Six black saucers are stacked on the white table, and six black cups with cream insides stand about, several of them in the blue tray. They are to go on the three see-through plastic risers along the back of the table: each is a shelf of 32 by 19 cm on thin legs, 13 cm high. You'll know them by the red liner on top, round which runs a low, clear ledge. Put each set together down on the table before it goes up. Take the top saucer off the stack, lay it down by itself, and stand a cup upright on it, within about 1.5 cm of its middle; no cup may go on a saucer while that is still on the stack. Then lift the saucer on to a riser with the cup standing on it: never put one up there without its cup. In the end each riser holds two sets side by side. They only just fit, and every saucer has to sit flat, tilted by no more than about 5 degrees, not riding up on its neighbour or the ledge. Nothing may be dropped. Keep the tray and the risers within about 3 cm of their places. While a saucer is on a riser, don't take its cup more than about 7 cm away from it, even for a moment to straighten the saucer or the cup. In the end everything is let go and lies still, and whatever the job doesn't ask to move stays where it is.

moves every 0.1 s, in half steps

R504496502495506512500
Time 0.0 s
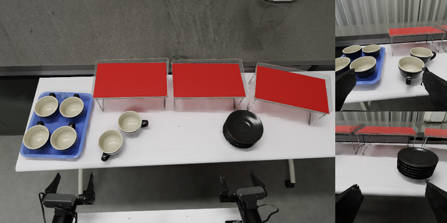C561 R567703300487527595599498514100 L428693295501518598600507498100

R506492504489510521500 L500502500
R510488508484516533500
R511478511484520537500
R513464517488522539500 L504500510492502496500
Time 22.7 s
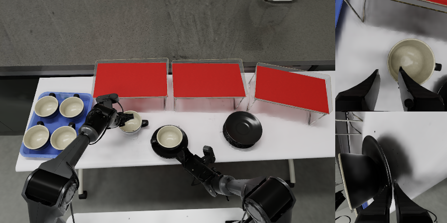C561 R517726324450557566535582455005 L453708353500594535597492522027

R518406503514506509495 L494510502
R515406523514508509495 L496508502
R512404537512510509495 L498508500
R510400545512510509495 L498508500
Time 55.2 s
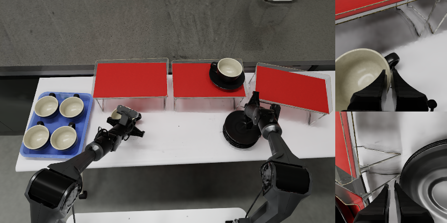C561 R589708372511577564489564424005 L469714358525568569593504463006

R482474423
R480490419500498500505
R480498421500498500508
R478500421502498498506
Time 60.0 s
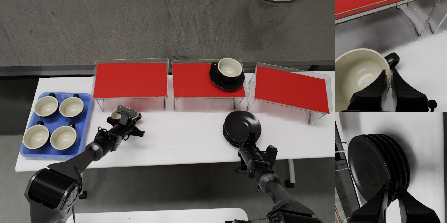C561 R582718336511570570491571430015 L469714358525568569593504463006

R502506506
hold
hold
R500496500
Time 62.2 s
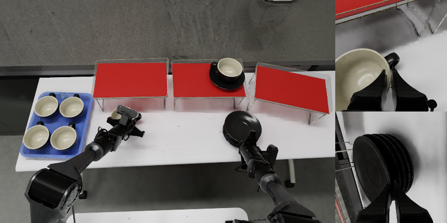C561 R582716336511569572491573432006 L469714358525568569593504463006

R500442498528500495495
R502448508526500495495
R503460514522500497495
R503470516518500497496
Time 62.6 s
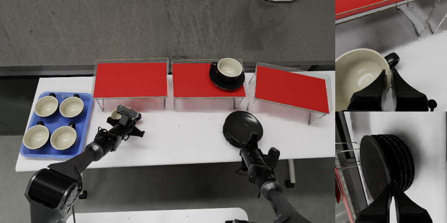C561 R582713334512565575491576436005 L469714358525568569593504463006

R503474516516500497496
R501472516514498497496
R503472516514498497496
R501476514512500497496
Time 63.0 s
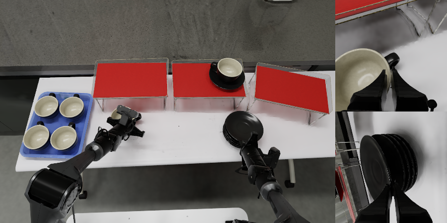C561 R582712335512562578492578438005 L469714358525568569593504463006

R501482512510500498496
R502490508
R502494504
hold
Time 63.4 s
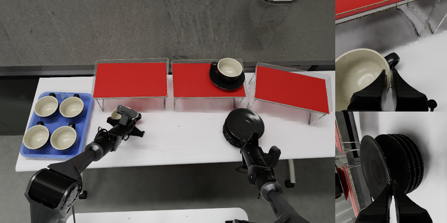C561 R582710336512559580492580441005 L469714358525568569593504463006

hold
hold
hold
R481496487502494500496
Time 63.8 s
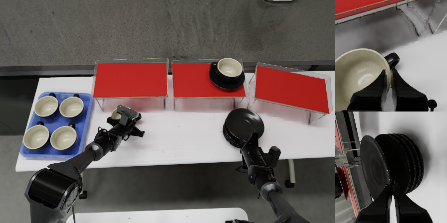C561 R582710336512559580492581441005 L469714358525568569593504463006

R461494476504488498496
R440498461504480500496
R426506454504474500496
R426506454504474500496
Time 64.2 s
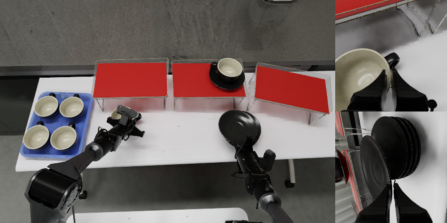C561 R572708331503556583499583444005 L469714358525568569593504463006

R421506472504472500496
R416504488502470500496
R420504498502470500496
R418504504500470500496
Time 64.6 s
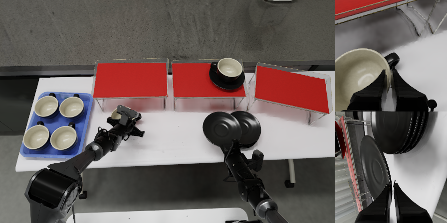C561 R561708328490554584507584446005 L469714358525568569593504463006

R416506508498470500496
R411506512498470500496
R437504511500480500496
R438502507500480500496
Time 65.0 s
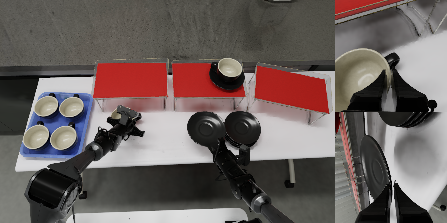C561 R547708329475554580516584449005 L469714358525568569593504463006

R430504505500478498496
R414504504498472500496
R438504503500480500496
R436508499500480500496
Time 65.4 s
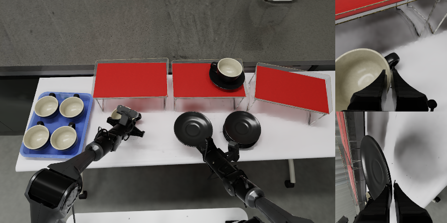C561 R536708329465554576523584451005 L469714358525568569593504463006

R428514496500478500496
R418514494500476500496
R418526496500478500496
R420538496502478500496
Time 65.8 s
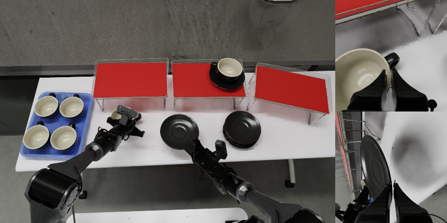C561 R523712327456555571530584454005 L469714358525568569593504463006

R444532499502486500496
R452540498502488500496
R450548496502488502496
R460540498502490502496
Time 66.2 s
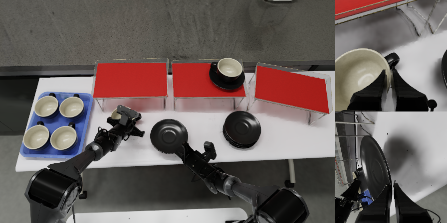C561 R515720326450556567534583456005 L469714358525568569593504463006

R462540494502490502496
R460542490502490502496
R470538493502492502496
R480530493502494502496
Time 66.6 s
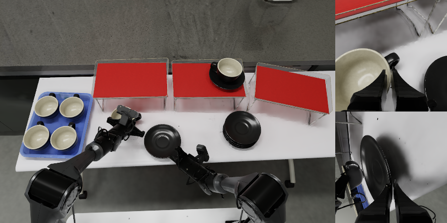C561 R510727325447556564537583458005 L469714358525568569593504463006

R492522498
R496520498
R498512496
R500506496
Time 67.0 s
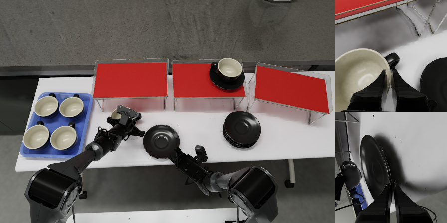C561 R509730325446555564536584459005 L469714358525568569593504463006

R502502494500500500514
R504500494500500500512
R504502494498500498507
R506508490
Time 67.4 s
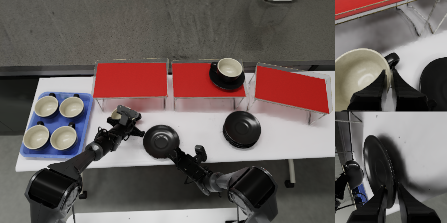C561 R509729326445552565534585460016 L469714358525568569593504463006

R506510490496500496500
R506510492
R519498483492502494500
R531486474490502492500
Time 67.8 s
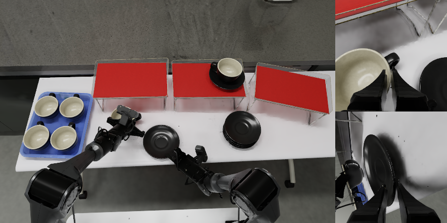C561 R510728324445554564535584459016 L469714358525568569593504463006

R555482489487512489500
R574484510485520487500
R569494517485520487500
R575498520485524489500 L514494495500504498495
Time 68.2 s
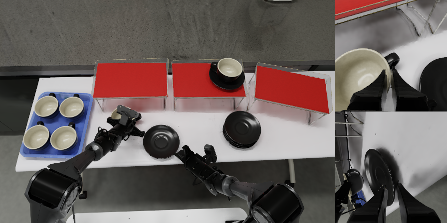C561 R519724325454560565536580451016 L469714358525568569593504463006

R577494522487526489500 L529488489500506498495
R585488526486528491500 L539484486500510498495
R561494521488520493500 L533484488500508500495
R563494517488520493500 L537480486502510500495
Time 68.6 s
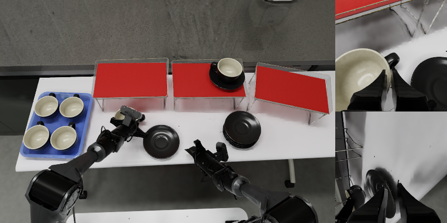C561 R529721328464565567531576444016 L473713357527568568592503460006

R569492515488522493500 L543478480502512500495
R583488516488528493500 L553476475502514500495
R562494511490520496500 L541480480502512500495
R564494509492522498500 L541482480500512500495
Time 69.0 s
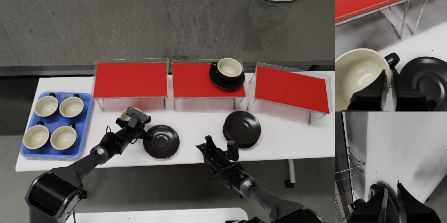C561 R541718330474567569525574437016 L480711354532568566589503454006

R572492510492524498500 L545484476500512500495
R586488512492528498500 L554482471500514500495
R562496507492520498500 L541484478502512500495
R564496501492522498500 L539486478502512500495
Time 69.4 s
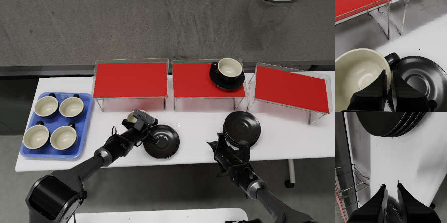C561 R552714332484568572516573434016 L487709350536568564586503449006

R572494500492524498500 L543488474502512500495
R586490498492530498500 L552488466502516500495
R562496497492520498500 L539490474500512500495
R563496491492522498500 L539490474500512500495
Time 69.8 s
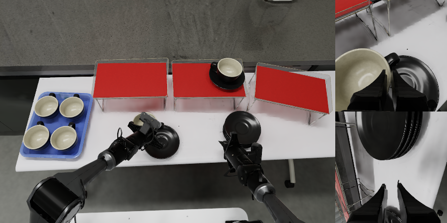C561 R563711332494568573507573432016 L493708346540568562582504443006

R571494487490526500500 L544492470500512500495
R581492484490530500500 L550494466502514500495
R561498487490522500500 L537494474502512498495
R552510493488518499500 L537494472502512498495
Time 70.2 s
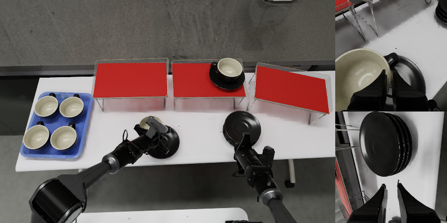C561 R573709330503569572498572431016 L499708341543568559578504438006

R548518496486516499500 L537496472502512498495
R546522498484516501500 L540496470502512498495
R540524498484516501500 L535496474502510498495
R530526497484512501500 L525496479502508498495
